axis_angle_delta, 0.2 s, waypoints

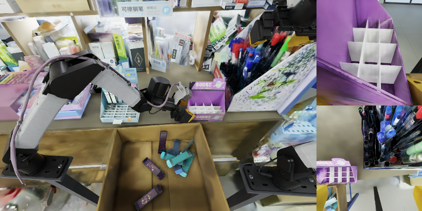R 277 -349 328, 51 0 -86, -1 -100 0, 94. L 268 -150 38, 6 -94 -35, -99 -9 6, 74. Camera -157 -43 499, 69 6 -72, 6 -100 -2

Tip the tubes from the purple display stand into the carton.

right position: 0.0 0.0 0.0
left position: 1.2 -0.3 -0.2; rotation: 0.02 -0.82 0.57 4.4; gripper: 6.7
